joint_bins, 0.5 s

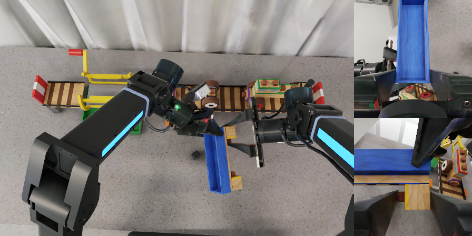R joints -4 112 61 -38 -60 72, 331 -123 191, 7 85 -51, 96 9 27, 43. L joints -27 128 94 -47 57 -10, 327 -83 214, -32 -79 -52, 19 48 -85, 52. Camera 150 3 845, 33 1 -94, -1 -100 -1

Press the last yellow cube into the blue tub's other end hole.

131 133 147 97 150 137 0 129 130 133 121 128 130 35
